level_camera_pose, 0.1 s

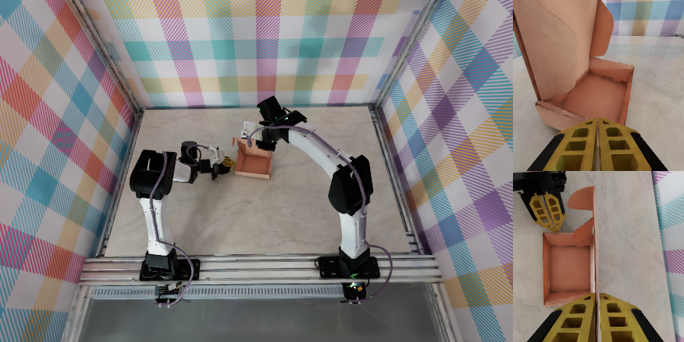R 2 782 584, -37 85 38, 14 -36 92, 1. L -109 910 560, 95 22 20, 20 1 -98, 0. Camera 963, -1 86 50, 100 1 0
R500695396463585538514464592001 L473727390595522520520501402000

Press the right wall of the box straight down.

R501699395464586535514467594000 L473728390595523521521501402000
